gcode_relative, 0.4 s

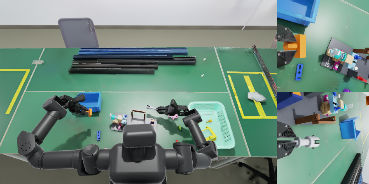R 479 -162 109, 26 83 -50, 95 -31 -2, 10. L 388 399 233, 11 -40 -91, -97 -26 0, 20. Camera -161 -12 1384, 54 1 -84, 1 -100 -1

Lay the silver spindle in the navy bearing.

T1 G91 G1 X-72.9 Y4.7 Z34.2 A-0.8 B-0.2 C4.6 S0.0
T2 G91 G1 X0.0 Y0.0 Z0.0 A0.0 B0.0 C0.0 S0.0
